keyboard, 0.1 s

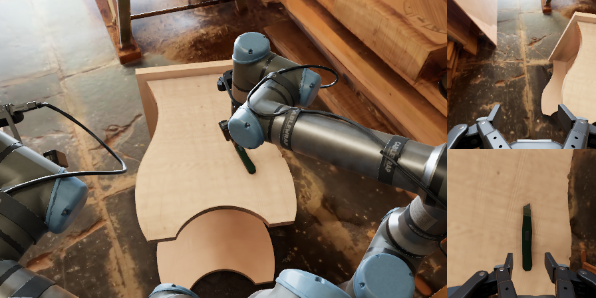R 57 817 685, 0 100 5, 92 -2 40, 51. L -370 635 441, -17 87 46, 93 -1 36, 88. Camera 1417, 0 78 62, 100 0 0

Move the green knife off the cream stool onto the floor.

R> f1 x1
